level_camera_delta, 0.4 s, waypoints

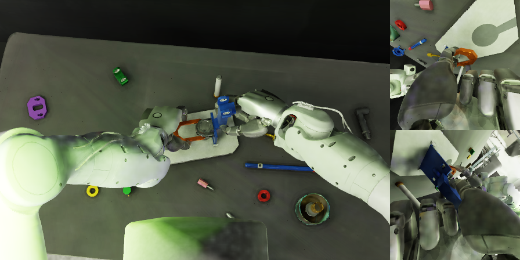R 66 944 305, -72 69 -12, 17 1 -99, 24, tips -49 -75 198, -48 -107 197, -29 -73 101, -9 -77 96, 10 -85 87. L -30 985 287, 27 96 2, -18 3 98, 53, tips -50 66 198, -50 130 198, -23 80 98, -2 81 92, 15 86 84. Camera 1053, 0 96 28, 100 0 0

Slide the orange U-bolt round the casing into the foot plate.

R500500500500500500476t500500500m500500500 L506501501500500500457t500500500i500500500m500500500
